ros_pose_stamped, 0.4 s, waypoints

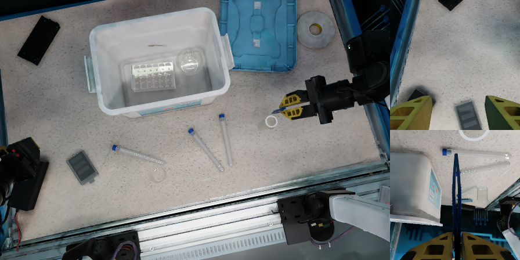R 265 -223 195, 7 72 -69, -100 1 -9, 4. L 290 374 232, 67 9 -74, 14 -99 0, 44. Camera 172 13 761, 15 -3 -99, -20 -98 0
right_pose: {position: {x: 0.2647, y: -0.2229, z: 0.1950}, orientation: {x: -0.658, y: 0.642, z: 0.244, w: 0.309}}
right_gripper: {position: 0.0045}
left_pose: {position: {x: 0.2903, y: 0.3740, z: 0.2319}, orientation: {x: -0.931, y: -0.064, z: -0.359, w: 0.024}}
left_gripper: {position: 0.0439}

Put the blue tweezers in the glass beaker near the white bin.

right_pose: {position: {x: 0.2591, y: -0.2330, z: 0.1854}, orientation: {x: -0.615, y: 0.671, z: 0.271, w: 0.314}}
right_gripper: {position: 0.0000}
left_pose: {position: {x: 0.2903, y: 0.3739, z: 0.2319}, orientation: {x: -0.931, y: -0.064, z: -0.360, w: 0.023}}
left_gripper: {position: 0.0444}
